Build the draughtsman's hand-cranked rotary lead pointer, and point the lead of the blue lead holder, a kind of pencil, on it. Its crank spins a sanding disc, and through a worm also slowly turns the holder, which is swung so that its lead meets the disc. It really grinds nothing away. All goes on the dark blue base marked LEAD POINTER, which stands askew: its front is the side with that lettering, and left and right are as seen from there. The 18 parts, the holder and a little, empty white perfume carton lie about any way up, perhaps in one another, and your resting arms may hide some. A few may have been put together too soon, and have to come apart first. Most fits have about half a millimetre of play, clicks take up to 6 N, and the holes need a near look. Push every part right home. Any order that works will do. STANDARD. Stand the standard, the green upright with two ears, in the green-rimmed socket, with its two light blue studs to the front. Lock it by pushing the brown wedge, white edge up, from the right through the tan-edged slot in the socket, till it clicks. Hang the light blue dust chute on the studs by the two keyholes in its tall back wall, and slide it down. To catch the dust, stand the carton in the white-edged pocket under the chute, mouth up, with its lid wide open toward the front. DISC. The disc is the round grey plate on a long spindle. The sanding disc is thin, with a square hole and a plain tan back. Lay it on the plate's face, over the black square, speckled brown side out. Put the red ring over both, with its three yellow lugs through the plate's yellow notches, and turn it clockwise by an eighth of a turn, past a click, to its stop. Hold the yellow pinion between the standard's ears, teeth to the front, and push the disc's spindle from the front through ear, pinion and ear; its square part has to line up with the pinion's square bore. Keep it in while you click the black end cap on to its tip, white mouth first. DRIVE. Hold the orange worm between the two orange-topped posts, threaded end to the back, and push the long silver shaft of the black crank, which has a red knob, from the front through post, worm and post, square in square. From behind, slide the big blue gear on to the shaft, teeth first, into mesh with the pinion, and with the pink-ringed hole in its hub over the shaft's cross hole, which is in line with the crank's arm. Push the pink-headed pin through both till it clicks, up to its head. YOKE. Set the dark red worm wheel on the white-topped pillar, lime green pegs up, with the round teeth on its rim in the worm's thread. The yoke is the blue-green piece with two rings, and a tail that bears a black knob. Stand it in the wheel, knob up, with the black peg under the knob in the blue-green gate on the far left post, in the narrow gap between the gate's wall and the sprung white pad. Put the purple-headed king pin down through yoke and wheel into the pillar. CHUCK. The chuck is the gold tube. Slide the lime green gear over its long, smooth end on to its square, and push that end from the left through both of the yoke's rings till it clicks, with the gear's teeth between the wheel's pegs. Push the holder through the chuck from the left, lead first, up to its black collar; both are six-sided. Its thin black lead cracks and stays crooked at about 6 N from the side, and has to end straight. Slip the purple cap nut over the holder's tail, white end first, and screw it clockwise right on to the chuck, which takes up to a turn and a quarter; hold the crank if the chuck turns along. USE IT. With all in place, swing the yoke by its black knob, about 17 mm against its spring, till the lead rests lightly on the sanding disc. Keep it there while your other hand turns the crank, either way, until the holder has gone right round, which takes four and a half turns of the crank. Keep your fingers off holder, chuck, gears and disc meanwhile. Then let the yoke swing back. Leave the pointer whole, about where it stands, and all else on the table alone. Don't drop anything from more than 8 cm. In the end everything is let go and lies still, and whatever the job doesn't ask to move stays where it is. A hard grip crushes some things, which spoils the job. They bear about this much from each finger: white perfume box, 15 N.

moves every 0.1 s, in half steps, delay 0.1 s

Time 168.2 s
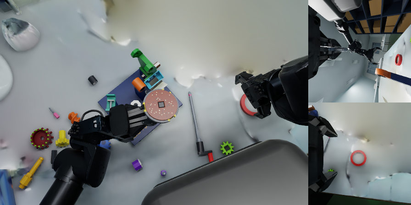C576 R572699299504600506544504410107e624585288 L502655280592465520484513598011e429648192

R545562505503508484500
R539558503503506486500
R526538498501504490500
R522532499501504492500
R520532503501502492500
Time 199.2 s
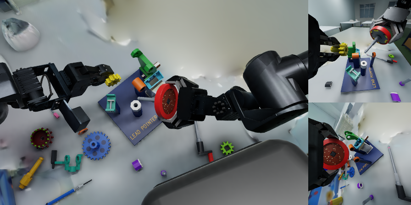C576 R503669291434570528485525404096e614599294 L466670313567560544451580467022e402608218

R516520495499516515490 L555480531514490484490
R515522494499516516490 L554484533514490484490
R515520499500518519490 L559488539517488482490
R518524496497516514490 L557490532514490484490
R518524498497518516490 L552512526512492483490
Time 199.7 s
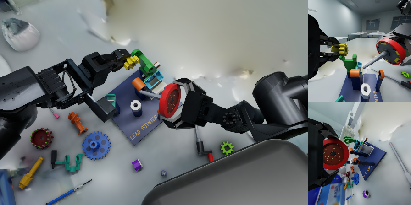C576 R506672293429557541465522409096e620606287 L481665324569541560468591475022e407615220

R516522501499522521490 L547528531512490483490
R516522497498516512490 L533532520506494489490
R516524495497516514490 L515516505
R514518503502522524490 L502504501
R518530498500524523490
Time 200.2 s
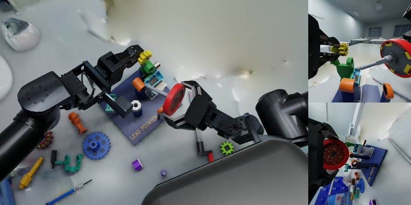C576 R508674295428543554447517417096e622611282 L487669328569531565477595479022e411621223

R516532495499522523490
R516528497498522525490
R515528499500524525490e485556470
R503522503499518516490e485546476
R495518502497510509490
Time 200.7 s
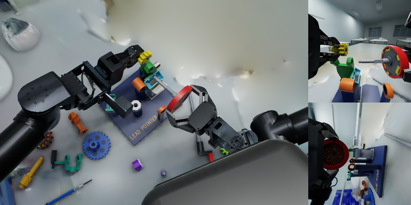C576 R512679297433527570429504430096e620622277 L487669328569531565477595479022e411621223

R493506508500506506490
R493504508501504504490
R491502508500504506490
R492502506500504506490
R494504506
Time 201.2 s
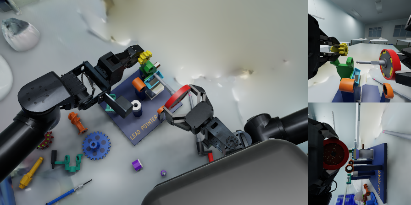C576 R511681300436524573425500434096e617626276 L487669328569531565477595479022e411621223

R494504506501502504490
R495502502
R497500497
R497498497
hold
